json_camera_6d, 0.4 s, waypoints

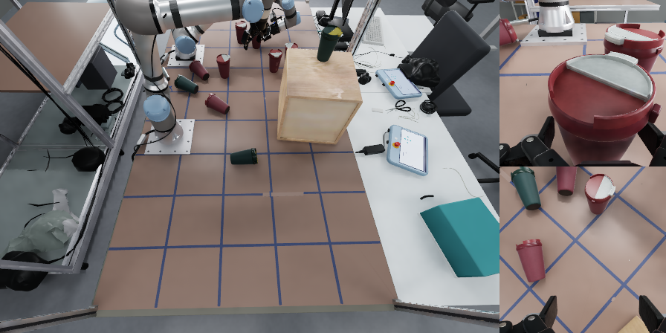R 9 -614 1075, -22 28 93, 72 -60 35, 89. L 53 -969 1581, -92 21 34, -2 -87 49, 89. Camera 993, 1 -48 -87
{"right": {"position": [0.009, -0.614, 1.075], "rotation": [-0.662, -0.746, 0.067, 0.716, -0.604, 0.349], "gripper": 0.089}, "left": {"position": [0.053, -0.969, 1.581], "rotation": [-0.400, -0.437, -0.806, -0.025, -0.873, 0.486], "gripper": 0.089}}

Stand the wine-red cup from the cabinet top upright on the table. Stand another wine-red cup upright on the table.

{"right": {"position": [0.009, -0.614, 1.075], "rotation": [-0.662, -0.746, 0.068, 0.716, -0.604, 0.349], "gripper": 0.089}, "left": {"position": [0.114, -0.970, 1.538], "rotation": [-0.451, -0.420, -0.788, -0.036, -0.873, 0.486], "gripper": 0.089}}
